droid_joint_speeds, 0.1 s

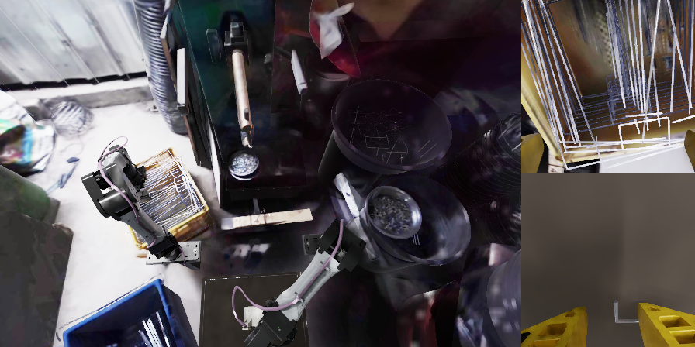R joints 134 107 76 -60 0 45, -234 -70 426, 0 -1 -100, 100 -1 0, 34. L joints 28 104 67 -53 0 -78, 275 458 398, -2 -2 -100, 96 29 -2, 93. Camera -197 -32 1355, 47 -2 -88, -6 -100 -1

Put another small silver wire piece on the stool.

[-0.42, -0.59, -0.35, -0.17, -0.03, 0.46, 0.62, 0.00, 0.00, 0.00, 0.00, 0.00, 0.00, 0.00]
